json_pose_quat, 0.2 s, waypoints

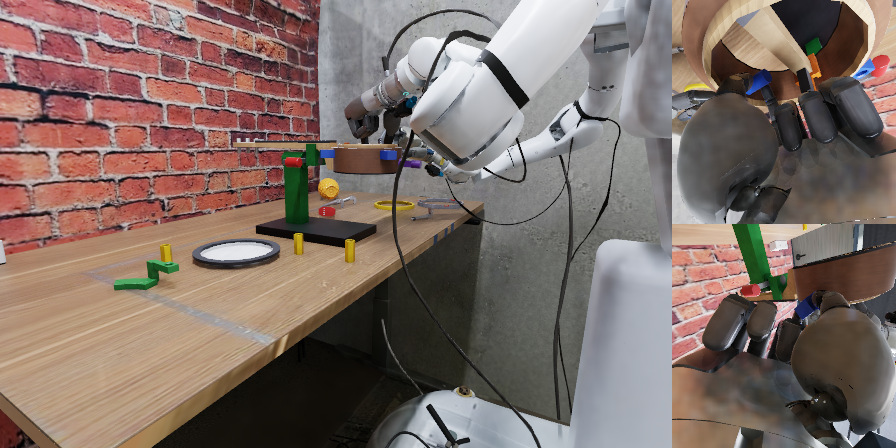R 451 -104 212, 26 87 -42, -84 -1 -54, 18, tips -61 -149 227, -60 -178 227, -30 -140 134, -6 -137 139, 10 -146 127. L 448 -27 213, 9 -26 -96, 99 9 7, 13, tips -55 159 215, -55 182 216, -28 153 120, -7 157 116, 12 161 110. Camera 28 820 242, 52 -83 -22, -85 -53 0
{"right": {"position": [0.451, -0.104, 0.212], "rotation": [0.511, -0.691, 0.483, 0.170], "gripper": 0.018, "thumb": [-0.061, -0.149, 0.227], "index": [-0.060, -0.178, 0.227], "middle": [-0.030, -0.140, 0.134], "ring": [-0.006, -0.137, 0.139], "little": [0.010, -0.146, 0.127]}, "left": {"position": [0.448, -0.027, 0.213], "rotation": [0.122, 0.672, 0.728, -0.066], "gripper": 0.013, "thumb": [-0.055, 0.159, 0.215], "index": [-0.055, 0.182, 0.216], "middle": [-0.028, 0.153, 0.120], "ring": [-0.007, 0.157, 0.116], "little": [0.012, 0.161, 0.110]}}

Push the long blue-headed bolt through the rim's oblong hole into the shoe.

{"right": {"position": [0.450, -0.097, 0.211], "rotation": [0.509, -0.693, 0.482, 0.167], "gripper": 0.000}, "left": {"position": [0.448, -0.027, 0.214], "rotation": [0.123, 0.673, 0.727, -0.066], "gripper": 0.000}}
